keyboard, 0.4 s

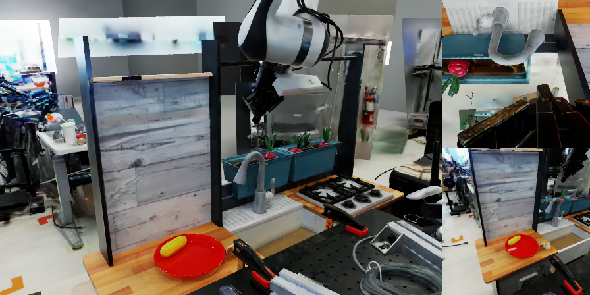R 99 180 897, -23 89 39, -83 3 -55, 0. Camera 517, 0 28 96, 100 0 0

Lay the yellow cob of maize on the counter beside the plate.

> a20 f58 w50 q1 j1
